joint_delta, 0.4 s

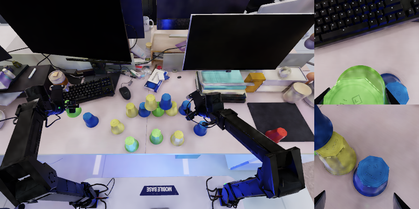R joints 12 90 57 -11 -15 -16, 409 -173 111, 60 39 -70, 55 -83 1, 70. L joints 26 91 76 -39 13 20, 393 445 162, 58 2 -81, 2 -100 -1, 54. Camera -1 8 805, 53 0 -85, -1 -100 0

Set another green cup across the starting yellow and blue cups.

R615435484392501473501 L337454522416503516486
